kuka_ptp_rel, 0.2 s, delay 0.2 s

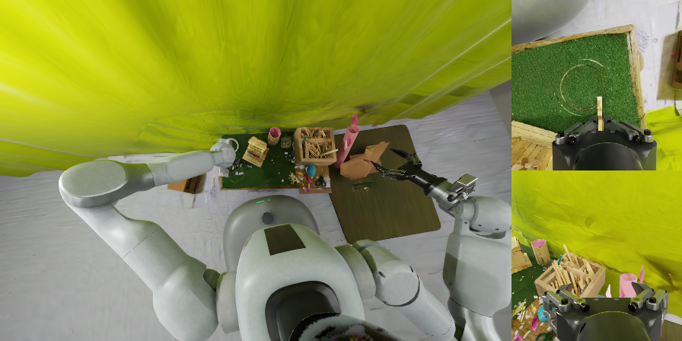R joints -131 52 112 122 51 -33 -52, 299 -466 276, 77 29 -57, 37 -93 2, 97. L joints -42 -55 105 -105 32 -25 43, 418 143 10, 9 -3 -100, 29 96 0, 7. Camera 210 53 899, 17 -3 -98, -16 -99 0

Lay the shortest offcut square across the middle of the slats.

L: PTP_REL {A1 -3.80, A2 0.94, A3 -0.33, A4 -2.00, A5 -2.86, A6 -2.06, A7 1.43}
L: GRIP(3.6)
